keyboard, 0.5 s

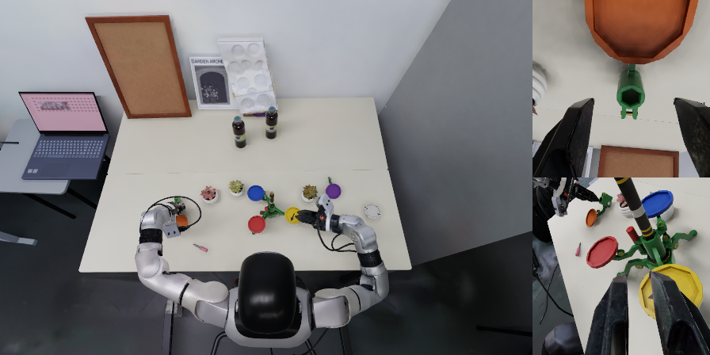R 115 869 289, -89 34 31, 45 44 78, 17. L -335 968 348, -7 89 45, -98 3 -20, 58. Camera 1030, 0 90 44, 100 -1 0

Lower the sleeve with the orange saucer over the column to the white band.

R> x1 L> d1 w1 j1
